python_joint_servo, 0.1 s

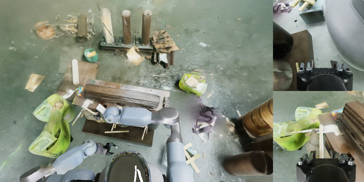R joints 17 89 -66 84 100 -37 32, 469 303 598, 32 55 -77, 86 -51 -1, 44. L joints 59 -28 20 -106 19 2 35, 245 168 343, 11 -48 -87, -92 29 -27, 56. Camera 31 -25 1736, 49 1 -87, 2 -100 0
right.servo_j([0.301, 1.556, -1.145, 1.461, 1.748, -0.649, 0.558])
right.gripper.move(0.044)
left.servo_j([1.037, -0.490, 0.348, -1.842, 0.324, 0.036, 0.612])
left.gripper.move(0.056)

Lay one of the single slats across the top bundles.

right.servo_j([0.333, 1.558, -1.197, 1.467, 1.764, -0.607, 0.535])
right.gripper.move(0.043)
